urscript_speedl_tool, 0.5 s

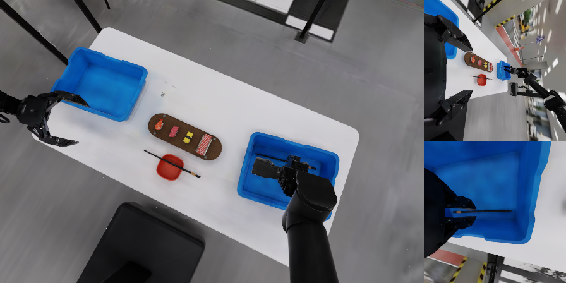R 276 771 106, 23 91 35, 24 -40 88, 20. L -371 603 197, 89 44 -15, -22 11 -97, 104. Camera 820, -1 97 24, 100 1 0

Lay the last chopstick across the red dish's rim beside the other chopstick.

speedl(in_tool([0.000, -0.005, 0.014, -0.01, -0.02, -0.01]), a=5) # right
rq_move(206) # right
speedl(in_tool([0.000, 0.000, 0.000, 0.00, 0.00, 0.00]), a=5) # left
rq_move(0) # left
